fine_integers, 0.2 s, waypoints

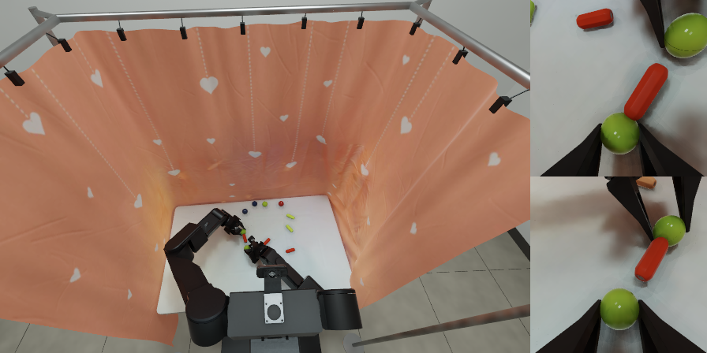R 370 110 27, 47 66 -58, 74 -66 -14, 33. L 471 144 28, -15 -62 -77, -72 61 -34, 33. Camera -117 26 1252, 63 -2 -78, -3 -100 -1
36979,11009,2733,-22540,-9212,-10579,3317,47145,14430,2808,9760,-24497,7699,3312

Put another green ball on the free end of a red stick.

37222,10911,3110,-22542,-9135,-10564,2301,47144,14426,2812,9769,-24502,7689,2585
